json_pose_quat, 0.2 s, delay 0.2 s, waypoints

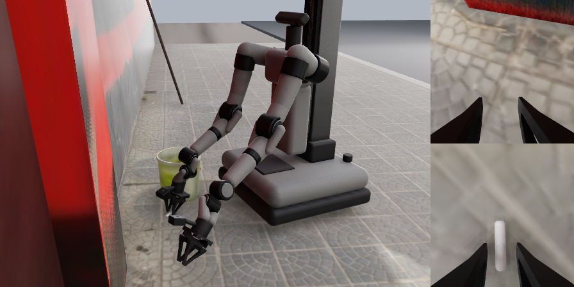R 524 -89 15, 31 2 -95, 49 -86 14, 29. L 636 374 108, 66 24 -71, 10 -97 -24, 35. Base. Camera 985 1394 876, -38 -86 -34, -91 41 0
{"right": {"position": [0.524, -0.089, 0.015], "rotation": [0.030, 0.953, 0.261, 0.153], "gripper": 0.029}, "left": {"position": [0.636, 0.374, 0.108], "rotation": [0.130, -0.924, -0.002, -0.359], "gripper": 0.035}, "base": [0.000, 0.000, 0.000]}

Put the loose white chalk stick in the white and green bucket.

{"right": {"position": [0.525, -0.085, 0.019], "rotation": [0.029, 0.953, 0.261, 0.154], "gripper": 0.014}, "left": {"position": [0.637, 0.373, 0.109], "gripper": 0.034}, "base": [0.000, 0.000, -0.001]}
